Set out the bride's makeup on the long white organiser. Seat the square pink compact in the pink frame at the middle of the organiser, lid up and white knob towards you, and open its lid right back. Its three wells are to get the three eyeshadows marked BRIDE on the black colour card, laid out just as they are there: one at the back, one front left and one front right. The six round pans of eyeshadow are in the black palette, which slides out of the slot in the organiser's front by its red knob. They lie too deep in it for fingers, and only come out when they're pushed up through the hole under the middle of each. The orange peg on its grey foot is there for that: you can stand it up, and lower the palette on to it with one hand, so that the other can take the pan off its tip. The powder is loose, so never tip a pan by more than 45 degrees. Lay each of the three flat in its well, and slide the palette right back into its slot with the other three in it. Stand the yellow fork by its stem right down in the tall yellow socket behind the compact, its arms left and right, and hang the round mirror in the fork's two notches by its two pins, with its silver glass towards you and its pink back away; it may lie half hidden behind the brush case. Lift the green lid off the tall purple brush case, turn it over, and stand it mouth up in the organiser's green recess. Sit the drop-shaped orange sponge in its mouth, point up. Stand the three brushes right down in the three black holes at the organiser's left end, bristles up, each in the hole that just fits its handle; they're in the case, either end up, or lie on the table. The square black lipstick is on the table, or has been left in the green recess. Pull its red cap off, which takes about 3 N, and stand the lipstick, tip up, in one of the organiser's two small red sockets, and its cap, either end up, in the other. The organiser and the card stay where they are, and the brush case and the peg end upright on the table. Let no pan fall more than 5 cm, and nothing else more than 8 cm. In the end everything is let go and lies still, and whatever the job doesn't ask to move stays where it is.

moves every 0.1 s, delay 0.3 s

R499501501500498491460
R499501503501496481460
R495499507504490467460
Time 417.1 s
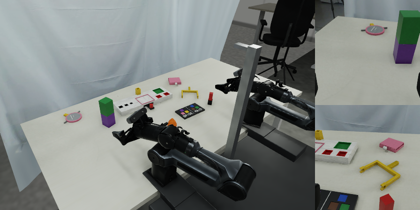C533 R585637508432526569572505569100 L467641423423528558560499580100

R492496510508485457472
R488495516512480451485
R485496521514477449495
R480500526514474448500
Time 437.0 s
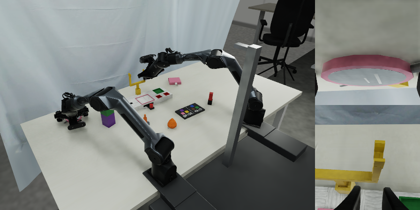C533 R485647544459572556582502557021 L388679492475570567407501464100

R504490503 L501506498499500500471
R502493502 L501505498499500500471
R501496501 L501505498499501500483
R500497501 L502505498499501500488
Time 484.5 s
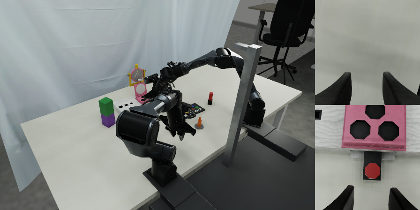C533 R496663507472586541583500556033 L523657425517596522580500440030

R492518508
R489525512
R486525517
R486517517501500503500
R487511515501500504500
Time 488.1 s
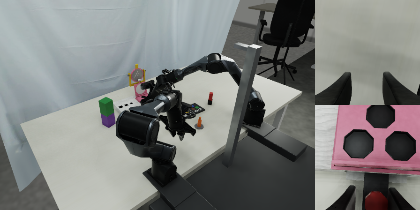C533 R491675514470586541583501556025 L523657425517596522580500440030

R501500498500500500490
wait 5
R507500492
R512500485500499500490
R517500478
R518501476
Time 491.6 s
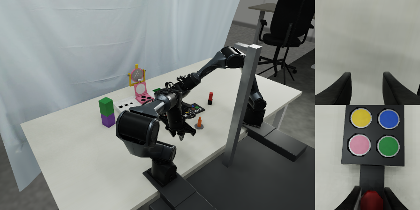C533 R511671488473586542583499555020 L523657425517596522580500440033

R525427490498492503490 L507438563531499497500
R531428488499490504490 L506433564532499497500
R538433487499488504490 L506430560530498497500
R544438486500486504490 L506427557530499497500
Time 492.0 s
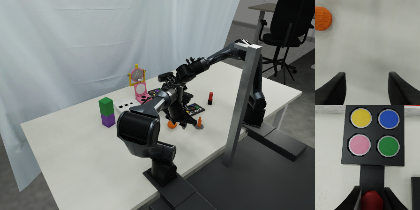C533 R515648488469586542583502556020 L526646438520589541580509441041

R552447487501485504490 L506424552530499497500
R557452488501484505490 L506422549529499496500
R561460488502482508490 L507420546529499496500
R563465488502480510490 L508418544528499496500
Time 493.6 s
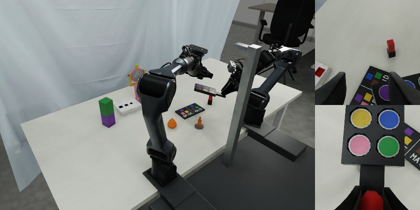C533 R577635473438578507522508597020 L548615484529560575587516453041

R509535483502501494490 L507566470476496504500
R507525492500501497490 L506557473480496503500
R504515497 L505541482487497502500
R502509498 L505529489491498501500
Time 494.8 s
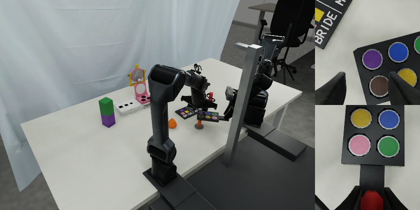C533 R582659463451587509520501598020 L552654468519590540590501456041

hold
hold
hold
hold
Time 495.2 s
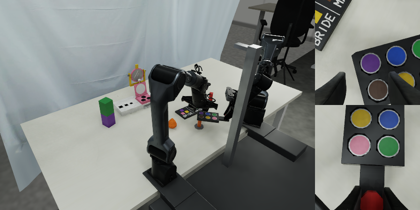C533 R582659463451587509520501598020 L552654468520589540590500456041

R500503501
R500506501
R500507500
R500505499
R500504499
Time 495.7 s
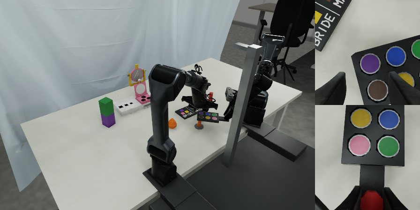C533 R582660463452587509519500598020 L553654468520589540590500456041

R500504500
R500505500
R500505500
R499506499
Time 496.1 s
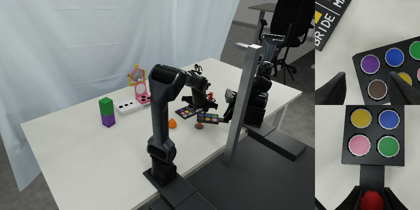C533 R582661463451587509519500598020 L553654468520589540590500456041

R499507499
R499506499
R499506500
R499506500
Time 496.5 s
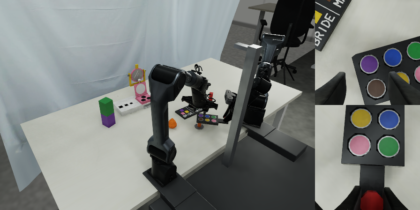C533 R582663463451587510519500598020 L553654468520589540590500456041

R499505500
R499502500
R500501500
hold
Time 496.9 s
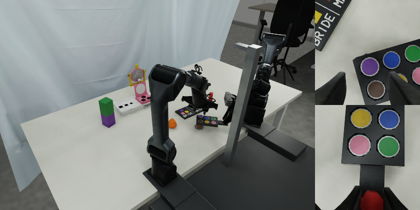C533 R581665462451587509518500598020 L553654468520589540590500456041

hold
L504509504
L508518508500502500500
L507521508
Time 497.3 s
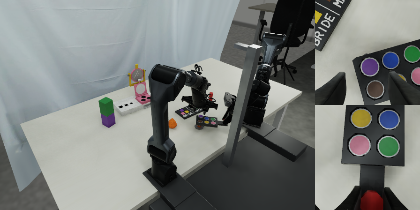C533 R581666462451587509519501598020 L553654468520589540590500456041

L505519507
L503513506
L502510506
L501505504
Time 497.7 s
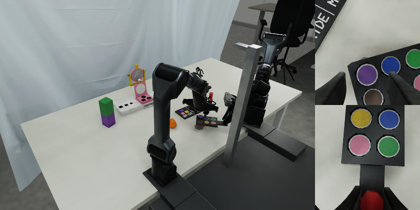C533 R581666462451587509519501598020 L554660470520590539589500455041

L499502503
L498500502
L498499501
hold
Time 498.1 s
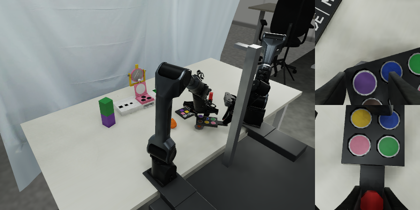C533 R581666462451587509519501598020 L555663471521590539589499455041

hold
L499499501500501501474
L499499501500501501474
L499499501500500501485
L499499501500500500492
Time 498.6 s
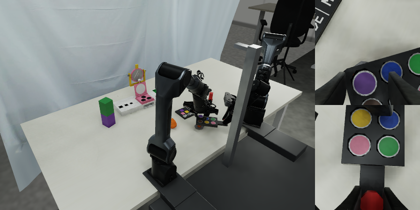C533 R581666462451587509519501598020 L555664471521590539589499455036

L500500501499499500492
L500500500499500500492
hold
hold
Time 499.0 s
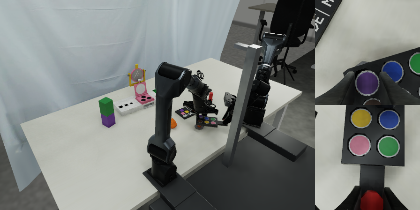C533 R581666462451587509519501598020 L555664471521590539589500454023

hold
hold
L499491499
L498482498
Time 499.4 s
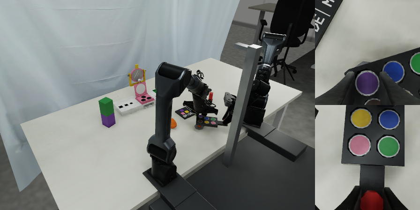C533 R581666462451587509519501598020 L555663471520590539588500453023

L493479501500498501490
L490480505502496500490
L486485508502493500490
L484488510502492500490
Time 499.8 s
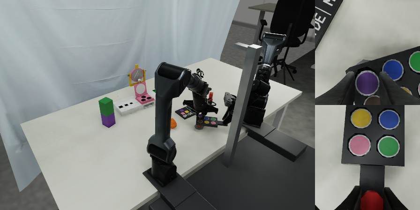C533 R581666462451587509519501598020 L555661471520590538589500454023

R498491500500501500490 L482490512502491500490
R497482500500502500490 L481491513502490500490
R495476498 L480492514503490500490
R495474498 L479492515503489500490
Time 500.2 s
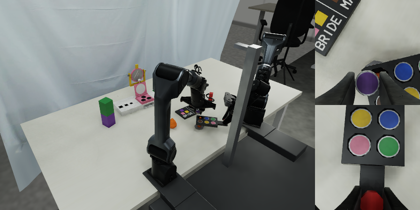C533 R581666462451587509519501598020 L551658473517590539592501460023

R494480508499506500490 L479493516502489500490
R494486518499511500490 L479494517502489499490
R496491526499516500490 L479495518502489500490
R497493528499518501490 L478498519502489500490
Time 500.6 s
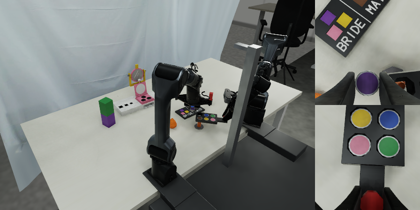C533 R580660463452587512521499598020 L544656478512590542596501471023

R498494522499515501490 L474498524502487501490
R498494517498511501490 L469498529502485501490
R498495508498506501490 L458497541503480501490
R498495502498502501490 L448497550504476501490
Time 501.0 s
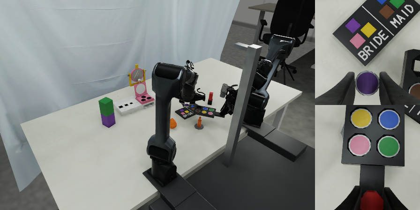C533 R579658471456587520538498592020 L537655484507589545599501483023

R498495498 L439498555504473501490
R498495497 L435499557505472501490
R497495496498500502490 L432502555505473501490
R497495497498500502490 L430505554505475501490
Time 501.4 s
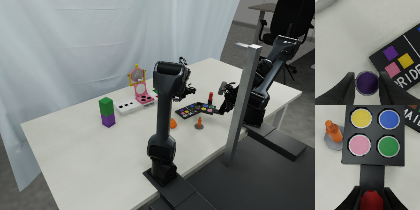C533 R579658475458588524545497589020 L524654498495588548600502506023

R498496497 L430509549505477501490
R498497498 L431512545506478501490
R499499499 L442514535505482500490
L453516527505486500490
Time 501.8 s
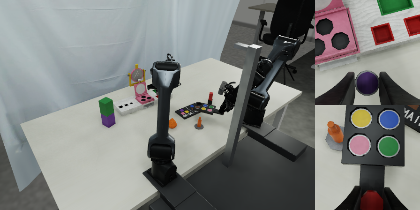C533 R579658475457587523545498590020 L501656518480585549593502536023

L473515514503491500490
L487514506502495501490
L497507504
L501500504
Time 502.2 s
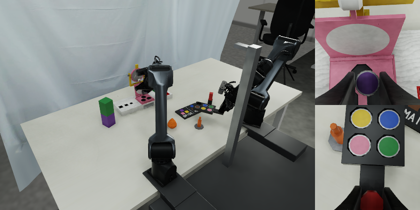C533 R579657475457587523545499590020 L482663529470583547584500554023

L502498503
L502498503
L503499502
L503499502
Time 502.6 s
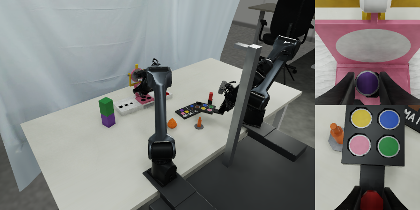C533 R579657475457587523545499590020 L479666529467583546582501558023

L502499502
L502498501
L502498501
L502498500
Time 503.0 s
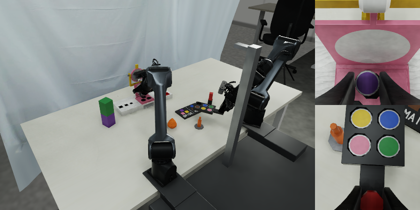C533 R579657475457587523545499590020 L479666529467582546582500557023

L501498500
hold
L500498500
hold
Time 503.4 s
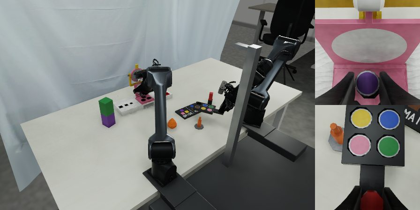C533 R579657475457587523545499590020 L480666530467582547582500557023

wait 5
L501504500
L501508500
L501510500
L501511500
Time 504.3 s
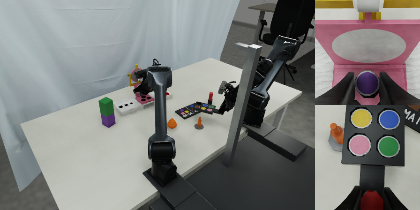C533 R579657475457587523545499590020 L480666530467582547582500557023

L501511500
L501511499
L501510499
L500509499
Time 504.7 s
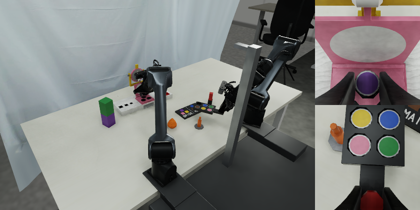C533 R579657475457587523545499590020 L480667530467581548582500557023

L501508498498500499490
L502507497
L502507496
L503507496
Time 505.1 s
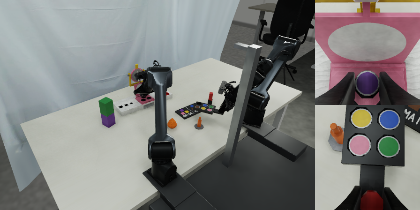C533 R579657475457587523545499590020 L480667530467581548582499557023

L503505497
L502504498
L502503499
L502503499
L501503499500500499514
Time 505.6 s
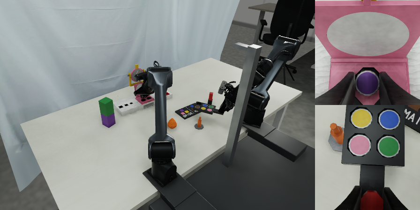C533 R579657475457587523545499590020 L481669529467582547582500557023

L501503499500500499509
L501502499
hold
hold
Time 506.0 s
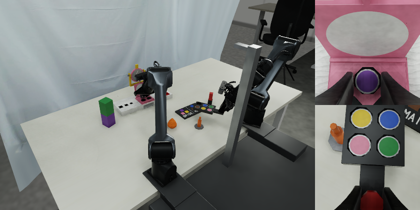C533 R579657475457587523545499590020 L481669529468582547583500557029

hold
hold
hold
hold
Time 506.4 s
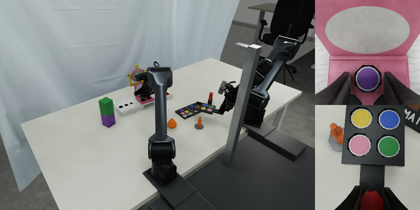C533 R579657475457587523545499590020 L481669528468582547582500557032

hold
R498499495498496500490 L502488492
R495497490496493501490 L505477484499499500500
R491496487496486501490 L516469471495504500500
R488494485497481502490 L526468461490509499500
R488498490500480502490 L541475450484523500510
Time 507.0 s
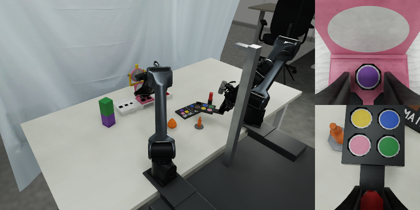C533 R579657475457588522544499590020 L482667527468582548582499557032

R490503494502481502490 L551483445480534501510
R495507498502488501490 L559491442479545501506
R501511501501494500490 L563495442481550500500
R502509500 L565498442485554497500
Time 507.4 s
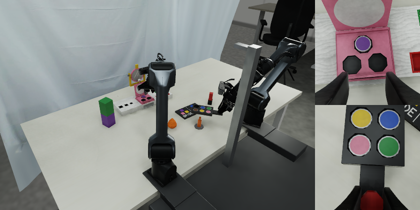C533 R576657472454588513527500596020 L491655516476586545590502544038

R501505499 L566499442489556495500
R500502498 L567501443494557493500
R499501498 L567501444499558492500
R499501498 L565502447504557491500
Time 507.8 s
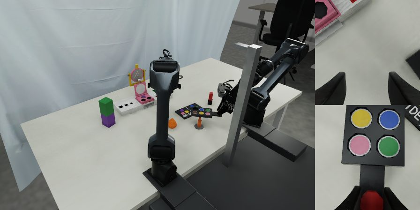C533 R576659473453588511520498598020 L512651498501593536599502490041

R499501498 L563503450508555490500
L554507459510547491500
L546510466511540492500
L533512479509528495500
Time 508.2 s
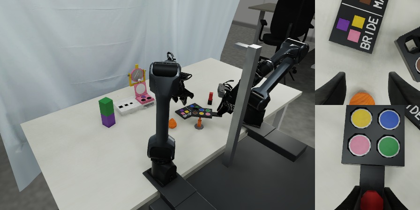C533 R576660472453588511520499598020 L533651481531592526574494433041

L524512487507520497500
L514508494504511499500
L507507496501505500500
L502506497
